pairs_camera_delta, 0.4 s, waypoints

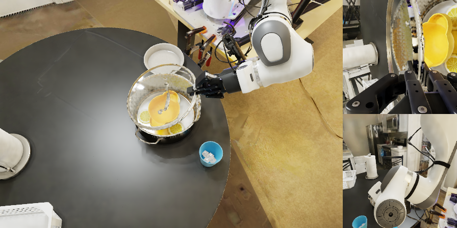R 65 -73 830, -84 19 50, 54 41 74, 15. Camera 904, 0 -44 -90

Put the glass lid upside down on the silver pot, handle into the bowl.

position x=+10 y=+26 z=+45 rotation rx=+0.9 ry=+1.4 rz=+0.6 grip=-15
